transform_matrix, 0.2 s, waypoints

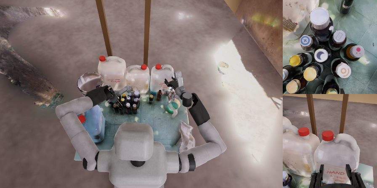R 608 -215 336, 88 32 -35, 34 -94 0, 49. L 496 164 114, 14 -20 -97, -81 -58 0, 43. Camera -166 -13 1310, 55 0 -84, 2 -100 1
right matrix: 0.324 0.345 0.881 0.608 0.123 -0.939 0.322 -0.215 0.938 0.004 -0.347 0.336; gripper: 0.049
left matrix: 0.566 -0.812 0.145 0.496 -0.787 -0.584 -0.197 0.164 0.244 -0.002 -0.970 0.114; gripper: 0.043

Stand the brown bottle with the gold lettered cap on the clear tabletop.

right matrix: 0.326 0.345 0.880 0.608 0.124 -0.939 0.321 -0.215 0.937 0.005 -0.349 0.336; gripper: 0.050
left matrix: 0.564 -0.813 0.143 0.496 -0.789 -0.582 -0.197 0.165 0.243 -0.001 -0.970 0.114; gripper: 0.000
